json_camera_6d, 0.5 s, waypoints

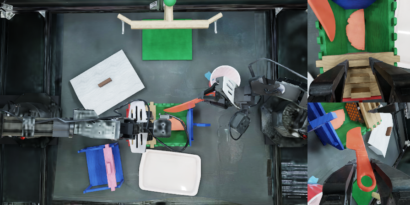R 152 -13 729, -75 15 65, -64 -40 -66, 21. L -7 74 787, 45 6 89, 1 100 -7, 33. Camera 900, -2 -7 -100
{"right": {"position": [0.152, -0.013, 0.729], "rotation": [-0.161, 0.906, -0.392, -0.642, -0.398, -0.655], "gripper": 0.021}, "left": {"position": [-0.007, 0.074, 0.787], "rotation": [0.894, -0.036, -0.446, 0.008, 0.998, -0.066], "gripper": 0.033}}

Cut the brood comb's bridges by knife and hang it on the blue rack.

{"right": {"position": [0.161, -0.016, 0.722], "rotation": [-0.164, 0.903, -0.396, -0.649, -0.402, -0.647], "gripper": 0.000}, "left": {"position": [-0.004, 0.074, 0.776], "rotation": [0.892, -0.037, -0.450, 0.008, 0.998, -0.066], "gripper": 0.000}}
